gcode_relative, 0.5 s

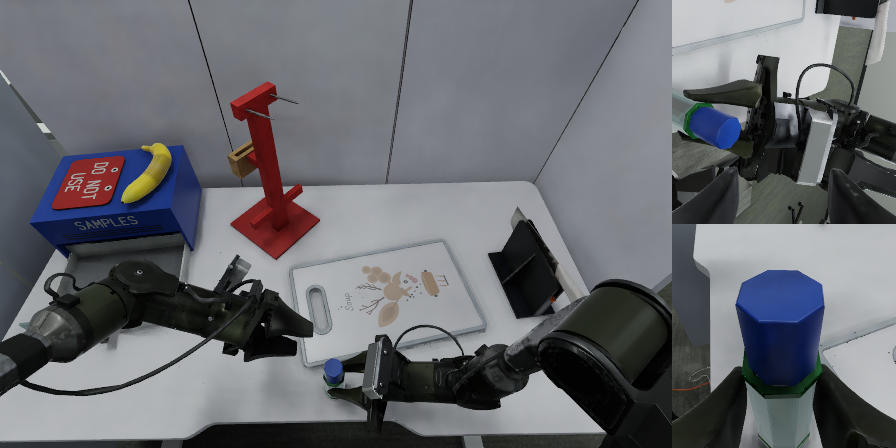R 174 -1 59, 15 89 -43, 99 -17 -1, 33. L 190 53 201, -4 -85 -53, 12 -53 84, 47. Camera -11 -10 699, 63 2 -78, 1 -100 -2

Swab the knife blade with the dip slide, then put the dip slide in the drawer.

T1 G91 G1 X0.2 Y0.2 Z0.5 A0.0 B0.0 C0.0 S0.0
T2 G91 G1 X-2.3 Y4.0 Z-12.7 A2.7 B17.8 C9.6 S47.5
